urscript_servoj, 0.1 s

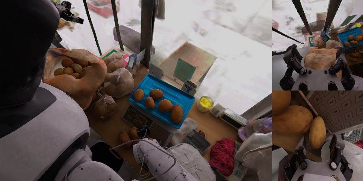R joints 10 -23 -55 -126 -37 29 44, 272 -284 41, 32 -2 -95, 75 -60 26, 82. L joints 65 -22 -106 -121 11 12 -74, 460 350 489, 79 -21 -57, -26 -97 1, 120. Camera 60 -326 958, 42 33 -85, 61 -79 0
servoj([0.1666, -0.4051, -0.9546, -2.2074, -0.6381, 0.5026, 0.7601]) # right
rq_move(81) # right
servoj([1.1312, -0.3852, -1.8540, -2.1078, 0.1894, 0.2110, -1.3000]) # left
rq_move(0) # left

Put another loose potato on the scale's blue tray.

servoj([0.1190, -0.4445, -0.9395, -2.1555, -0.6192, 0.5114, 0.7184]) # right
rq_move(82) # right
